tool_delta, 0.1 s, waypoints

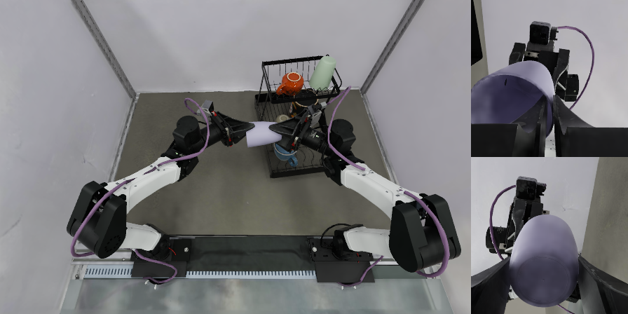R 98 592 420, -84 1 54, 8 99 11, 61. L 22 563 426, 84 1 54, -1 -100 3, 4. Camera 859, -3 87 49, 100 3 0

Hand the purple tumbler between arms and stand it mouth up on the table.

R500501498499500500524 L496501501499499500496
